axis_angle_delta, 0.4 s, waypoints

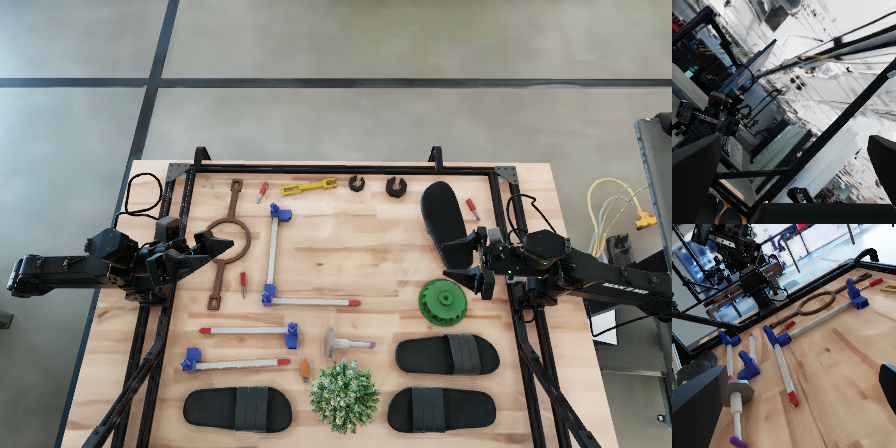R 32 -224 188, 11 98 -15, 88 -17 -45, 80. L 0 238 303, -1 -94 35, -65 27 71, 80. Camera -294 14 1054, 43 0 -90, 1 -100 0

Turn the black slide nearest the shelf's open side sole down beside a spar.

right position: 2.2 -2.2 -3.2; rotation: -0.83 0.55 -0.09 32.0
